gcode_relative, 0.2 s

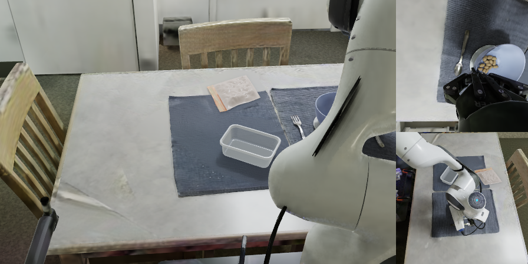R 608 -305 72, -4 14 -99, -27 95 15, 5. Camera -404 261 837, 77 -6 -64, -8 -100 0

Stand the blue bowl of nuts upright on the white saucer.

G91 G1 X0.2 Y-0.4 Z-0.2 A0.2 B-0.1 C0.1 S30.1
